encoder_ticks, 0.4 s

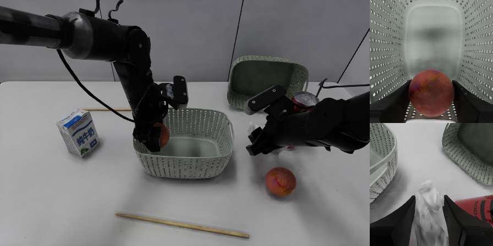R joints 20 99 -38 32 -11 -51, 373 -193 72, 66 14 -74, 48 -84 26, 40. L joints -28 122 -92 -8 59 63, 360 47 72, 1 -16 -99, -100 1 -1, 59. Camera 6 -13 446, 73 -1 -68, 0 -100 2
2275,3178,1611,2416,1925,1472,40,1724,3431,1003,1954,2714,2767,59

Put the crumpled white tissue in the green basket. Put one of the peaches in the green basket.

2275,3178,1611,2416,1925,1472,22,1725,3465,1016,1941,2676,2782,74
